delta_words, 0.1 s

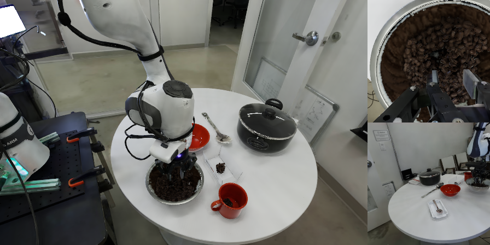R -12 577 406, -1 100 0, 97 1 24, 38. Camera 658, 2 64 77, 100 -3 0

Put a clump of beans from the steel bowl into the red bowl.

R right 4 down 29 away 1 tipright 1 close 1
